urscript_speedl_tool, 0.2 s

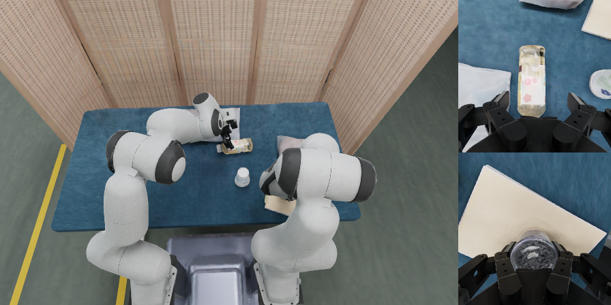R 273 1185 502, 1 100 0, 29 0 -96, 52. L 21 1110 741, 37 93 3, 13 -2 -99, 85. Camera 1225, 1 86 52, 100 -1 0

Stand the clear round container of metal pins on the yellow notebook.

speedl(in_tool([0.001, 0.000, 0.006, 0.00, 0.00, 0.00]), a=5) # right
rq_move(136) # right
speedl(in_tool([0.009, 0.000, 0.027, -0.03, 0.00, 0.01]), a=5) # left
rq_move(0) # left
